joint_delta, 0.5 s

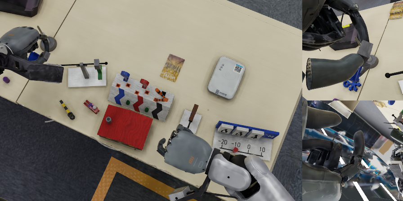R joints -56 -18 76 -92 75 -11 -25, 325 33 241, 59 35 -73, -48 88 4, 23, tips -46 149 34, -12 173 84, -19 121 31, -40 123 35, -59 115 34. L joints -3 39 16 -103 -21 -50 16, 383 451 197, 4 -18 -98, -99 -15 -1, 20, tips 45 -120 84, 40 -148 118, 16 -111 61, -1 -116 67, -23 -112 66. Camera 140 -5 1228, 25 13 -96, 47 -88 0

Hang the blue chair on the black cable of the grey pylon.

R500500500500500500500502t500500500i500500500r500500500 L472424543613543572458482t500500500
